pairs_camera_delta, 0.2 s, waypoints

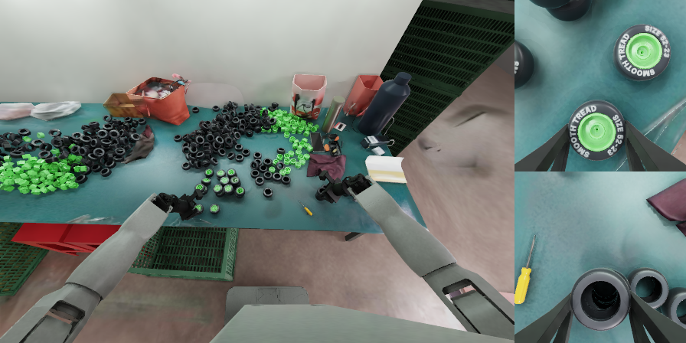R 328 104 894, -34 25 91, 66 -62 42, 50. L -295 184 889, 38 29 88, 53 71 -47, 50. Base. Head 0 56. Camera 867, 0 -55 -83

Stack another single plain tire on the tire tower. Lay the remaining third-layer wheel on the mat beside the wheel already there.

R: position x=+0 y=-1 z=+0 rotation rx=+0.1 ry=-0.1 rz=+0.0 grip=-41 | L: position x=+1 y=-3 z=+0 rotation rx=+0.2 ry=+0.0 rz=+0.0 grip=-43 | base forward=+0 left=+0 turn_left=+0.0
